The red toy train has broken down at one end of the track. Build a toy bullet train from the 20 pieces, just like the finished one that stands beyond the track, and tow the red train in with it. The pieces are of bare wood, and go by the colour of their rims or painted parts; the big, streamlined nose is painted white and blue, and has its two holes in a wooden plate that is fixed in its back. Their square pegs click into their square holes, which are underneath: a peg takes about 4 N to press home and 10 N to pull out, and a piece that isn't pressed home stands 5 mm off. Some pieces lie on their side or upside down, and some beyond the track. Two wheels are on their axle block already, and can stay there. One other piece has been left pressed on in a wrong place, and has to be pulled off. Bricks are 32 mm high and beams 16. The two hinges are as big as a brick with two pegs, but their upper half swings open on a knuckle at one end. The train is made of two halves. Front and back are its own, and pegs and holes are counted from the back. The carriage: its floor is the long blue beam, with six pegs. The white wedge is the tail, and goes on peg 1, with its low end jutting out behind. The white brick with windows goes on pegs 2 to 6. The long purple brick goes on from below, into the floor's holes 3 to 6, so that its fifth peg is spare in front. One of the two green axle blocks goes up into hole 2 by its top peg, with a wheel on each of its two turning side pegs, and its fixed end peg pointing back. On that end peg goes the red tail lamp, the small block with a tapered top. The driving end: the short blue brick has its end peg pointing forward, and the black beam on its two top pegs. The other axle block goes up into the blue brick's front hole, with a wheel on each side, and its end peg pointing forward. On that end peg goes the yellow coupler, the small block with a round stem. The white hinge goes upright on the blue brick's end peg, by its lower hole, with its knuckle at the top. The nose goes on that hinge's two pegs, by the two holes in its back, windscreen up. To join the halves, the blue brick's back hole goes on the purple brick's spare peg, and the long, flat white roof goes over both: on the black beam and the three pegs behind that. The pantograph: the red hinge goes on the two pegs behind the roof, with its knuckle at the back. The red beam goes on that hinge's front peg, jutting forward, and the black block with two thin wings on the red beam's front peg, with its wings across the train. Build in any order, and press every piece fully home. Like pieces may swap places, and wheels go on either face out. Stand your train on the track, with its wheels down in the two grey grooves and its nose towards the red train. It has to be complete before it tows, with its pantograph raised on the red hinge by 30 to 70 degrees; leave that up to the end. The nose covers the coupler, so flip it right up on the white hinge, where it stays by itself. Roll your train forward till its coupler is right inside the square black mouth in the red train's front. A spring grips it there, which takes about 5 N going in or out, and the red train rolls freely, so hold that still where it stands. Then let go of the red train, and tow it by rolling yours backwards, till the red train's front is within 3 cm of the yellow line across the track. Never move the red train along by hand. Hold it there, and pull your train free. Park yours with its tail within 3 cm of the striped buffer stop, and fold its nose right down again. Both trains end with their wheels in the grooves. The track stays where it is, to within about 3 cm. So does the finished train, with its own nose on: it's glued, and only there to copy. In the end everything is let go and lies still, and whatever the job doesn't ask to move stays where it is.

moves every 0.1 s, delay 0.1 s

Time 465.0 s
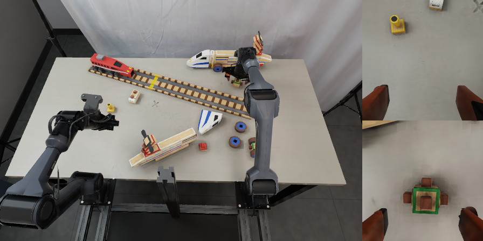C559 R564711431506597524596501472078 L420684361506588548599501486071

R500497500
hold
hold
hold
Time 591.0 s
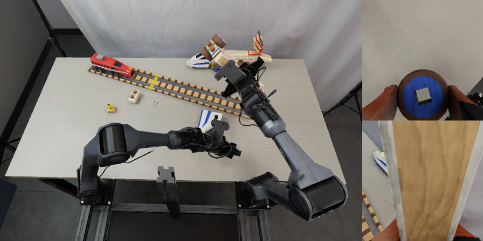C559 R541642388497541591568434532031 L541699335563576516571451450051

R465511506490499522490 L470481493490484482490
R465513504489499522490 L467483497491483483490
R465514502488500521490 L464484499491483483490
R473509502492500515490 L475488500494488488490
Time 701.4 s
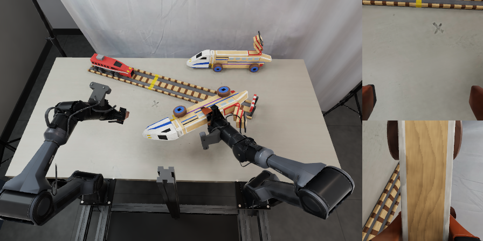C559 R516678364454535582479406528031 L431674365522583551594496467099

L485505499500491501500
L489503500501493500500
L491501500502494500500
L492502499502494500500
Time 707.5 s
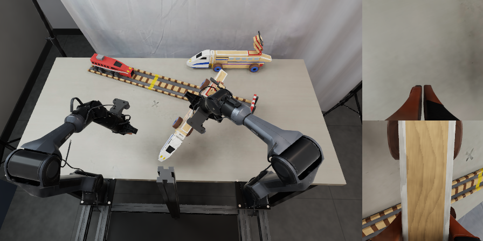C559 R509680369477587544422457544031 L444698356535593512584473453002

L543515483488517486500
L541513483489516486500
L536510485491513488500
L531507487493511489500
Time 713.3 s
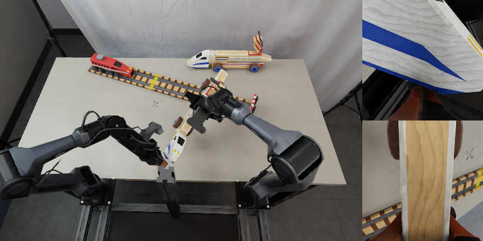C559 R509680370477587545422457545031 L479677312558577474554439441002

L476480503502498499500
L486489502
L495495503
L499496506503498499500
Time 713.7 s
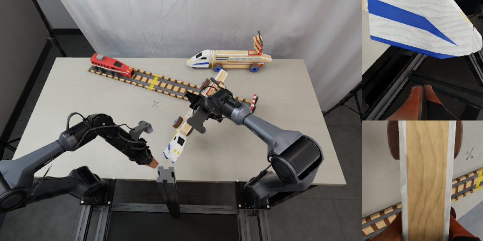C559 R509680370477587545422457545031 L472672311559576473554438442002

L499496506503498499500
L500497506503498499500
L500498504
L500499502
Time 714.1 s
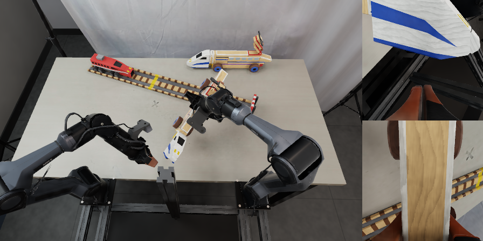C559 R509680370477587545422457544031 L472671312559577475554439441002

hold
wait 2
R506485509501505504490
R513470518503510508490
R519463526502516511490
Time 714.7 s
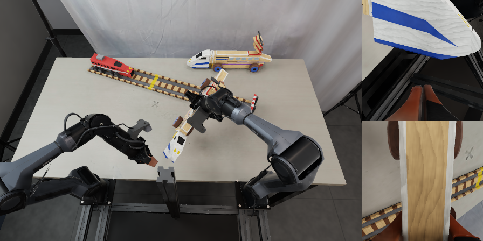C559 R510679370477586545423456546031 L472671312560577476554440441002

R522462530501519512490
R522474528497520511490
R520485525494521510490
R517498523490521509490
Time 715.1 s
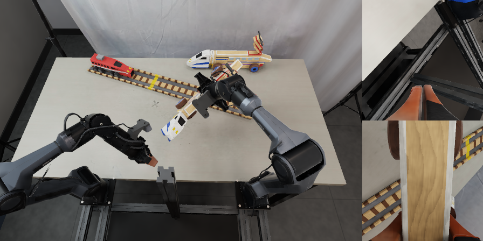C559 R516667380477583551438446558031 L472671312560577476554440441002

R515505522488521509490
R513511521487521508490
R511514520487520507490
R509518519487520506490
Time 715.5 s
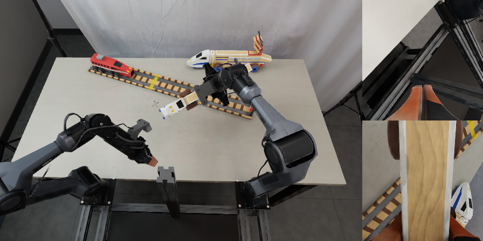C559 R521668386481586546457450575031 L472671312560577476554440441002

R508520519487521506490
R507522518486521506490
R506523518486521505490
R506523519487522504490
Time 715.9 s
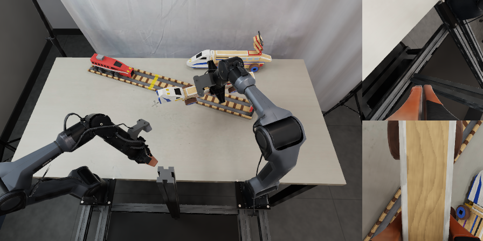C559 R523674392484591539475458587031 L472671312560577476554440441002

R505524519487522504490
R505524520488522504490
R506525521488523503490
R506526521489523502490
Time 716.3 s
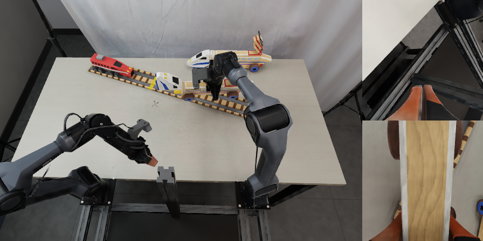C559 R523683400488595529500470596031 L472671312560577476554440441002

R505525521489523502490
R506517514492516501490
R506515512494514501490
R507514511495513500490
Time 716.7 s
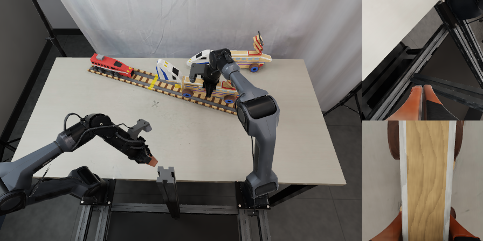C559 R523691406491597523521479596031 L472671312560577476554440441002

R506513511495513500490
R507512509495512500490
R507511504496509499490
R507510501497506499490
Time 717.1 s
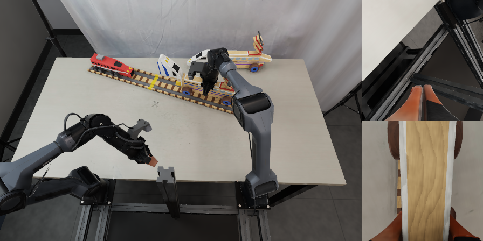C559 R522695411493598521532483593031 L472671312560577476554440441002

R507509500497504499490
R507509500498503499490
R506509501498503499490
R506508502499503500490
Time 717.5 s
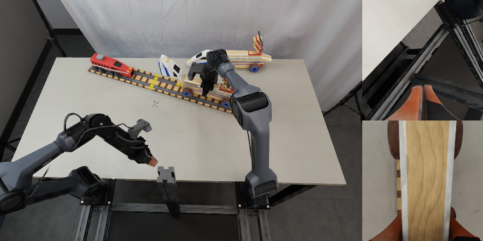C559 R523698411494598519534484593031 L472671312560577476554440441002

R506506501499503500490
R506503500
R506502499
R506503498499503499490
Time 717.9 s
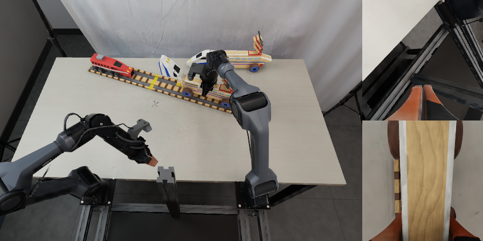C559 R523700412494598519535484592031 L472671312560577476554440441002

R506502498498503499490
R506502498
R506502498
R505502498
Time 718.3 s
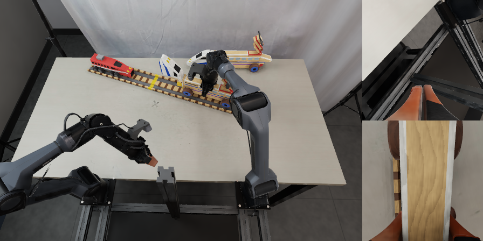C559 R523700412494598519536484592031 L472671312560577476554440441002

R504501498
R502501498
R501501498
hold
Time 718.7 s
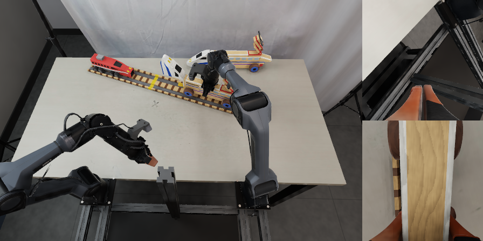C559 R524700411495598518537485592031 L472671312560577476554440441002

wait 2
R501503500500499501490
R503506500500498501490
R503507501
R501506503
R498505505500499502490
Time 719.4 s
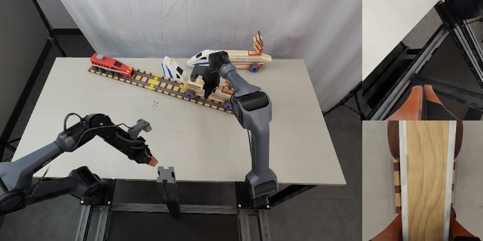C559 R526702411496599516537486592031 L472671312560577476554440441002

R497506505
R496506505499499502490
R497503505499499503490
R497504504497499503490
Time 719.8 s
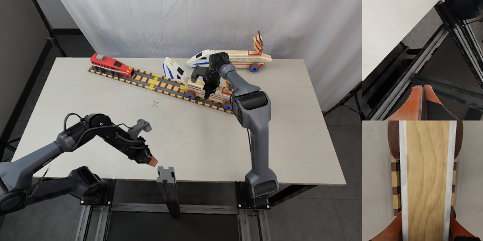C559 R526705411495599515537488592031 L472671312560577476554440441002

R497503503496499503490
R497503503496499503490
R498504503496499502490
R498504502496499502490
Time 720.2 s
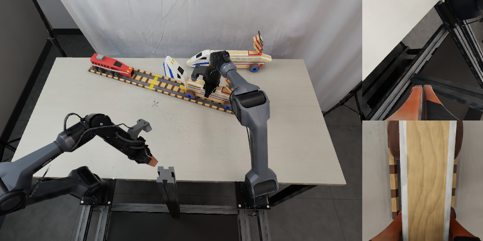C559 R526706412493599512537491592031 L472671312560577476554440441002

R499504502496499502490
R500504501497499501490
R500504500
R499503500
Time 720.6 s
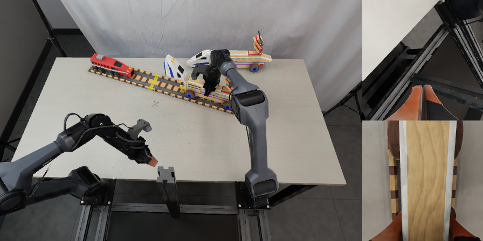C559 R526706413491599509537495593031 L472671312560577476554440441002

R499503500
R499503500
R499503500
R500503499
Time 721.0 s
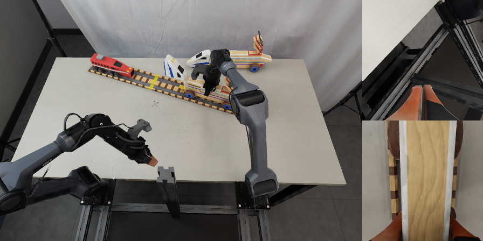C559 R526706413491599508537496593031 L472671312560577476554440441002

R500503499
R500503500
R500503500
R500503499
R499502500
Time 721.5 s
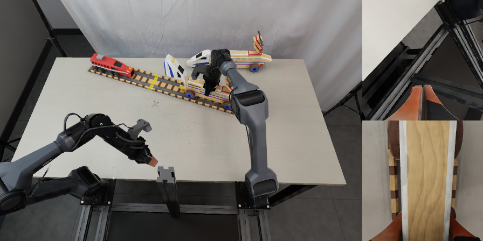C559 R526706413491599508537496593031 L472671312560577476554440441002

R499502500
R499502500
R499502500
R499502500
R499502500
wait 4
R500501499500500500521 L501503515502495502540
R500502499499500500521 L501506530505491504540
R500502498499501500514 L501507537506489504538
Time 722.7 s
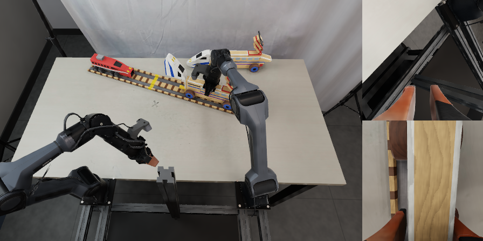C559 R526706414490599509536495593044 L472671314560577479555441441025

R500502497 L500507542507488505519
R500501497 L499508544507488505507
R500501497 L498508547507487505500
R500501497 L498507533505491504500
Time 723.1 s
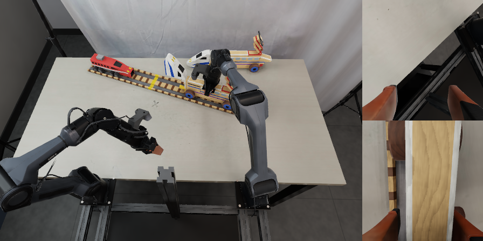C559 R526706414490599509536495593051 L473673327558581493565448445053

R498494498501501501500 L497505533505491504500
R495487499503501501500 L495506537506490504500
R493481500505501501500 L494506545507488505500
R493482501505500501500 L495505534505491503500
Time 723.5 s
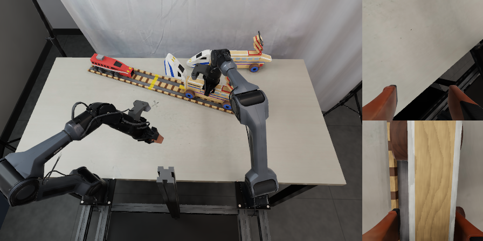C559 R526705413490599509537495593051 L472675339555583505573454449053

R494476501506500502500 L494504534506491503500
R495469500507500502500 L492504537507491504500
R496462499509500503500 L490504544508489505500
R496470499507500502500 L492504534506492504500
